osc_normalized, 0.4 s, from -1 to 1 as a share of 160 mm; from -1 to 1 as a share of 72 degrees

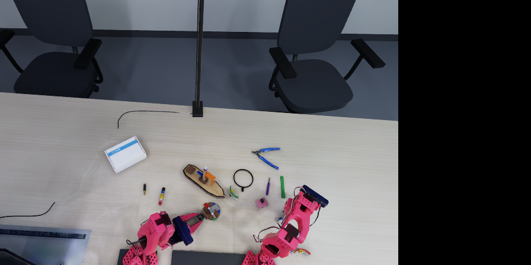R 141 -308 39, -1 0 -100, 46 89 -1, 18. L 123 15 18, 51 -74 -43, -83 -56 0, 19. Camera -105 24 878, 57 0 -82, 4 -100 3

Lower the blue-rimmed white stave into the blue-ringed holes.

[0.000, 0.000, 0.000, -0.001, -0.002, 0.000, 1.00, 0.000, 0.000, 0.000, 0.000, 0.000, 0.000, 1.00]
